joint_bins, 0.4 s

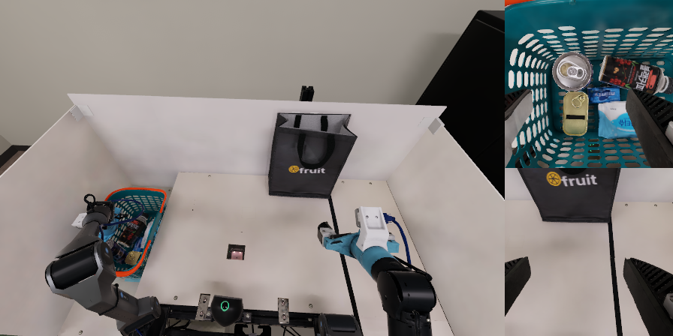R joints -1 41 -67 0 71 0, 205 -286 334, 76 1 -65, 1 -100 0, 94. L joints 31 96 -59 24 48 -70, 247 528 63, 1 37 -93, 100 -5 -1, 94. Camera -66 -39 886, 65 3 -76, 5 -100 1

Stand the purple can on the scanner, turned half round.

128 128 128 128 128 128 255 131 132 128 130 126 120 255
